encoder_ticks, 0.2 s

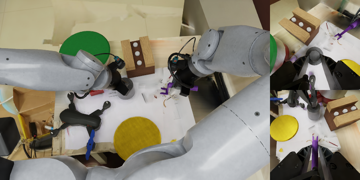R joints 27 -32 -76 -92 58 -3 34, 366 -299 96, 11 40 -91, 97 -26 0, 17. L joints 6 -82 29 -90 -118 24 35, 396 -126 85, 31 -33 -89, -74 -67 -1, 31. Camera -19 -193 876, 44 3 -90, -8 -99 -7
2356,1689,1184,999,2704,2018,2429,17,2118,1120,2375,1026,701,2319,2442,31

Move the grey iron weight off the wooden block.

2356,1689,1184,999,2704,2018,2429,2,2140,1108,2380,1051,721,2303,2427,0
